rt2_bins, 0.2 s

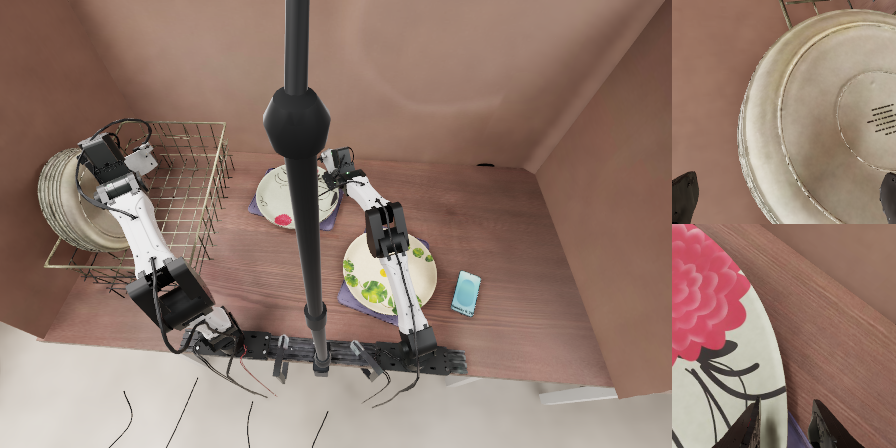R 628 27 54, 67 31 -67, 57 -80 20, 21. L 317 567 356, 52 73 -45, -28 -35 -89, 89. Camera -180 -30 964, 54 2 -84, 8 -100 2

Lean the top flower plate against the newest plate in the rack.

0 126 131 127 129 128 128 203 130 98 126 125 130 97 19
